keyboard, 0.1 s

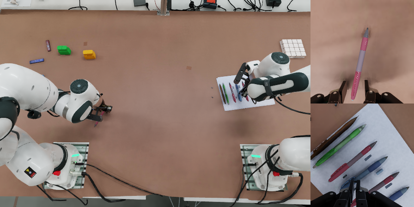R 506 998 402, -1 100 -3, 52 3 85, 8. L -293 1025 301, 1 100 0, -97 1 23, 36. Camera 1038, 0 95 32, 100 0 0

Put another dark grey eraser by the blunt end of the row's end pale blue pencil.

R> d11 q4 x8
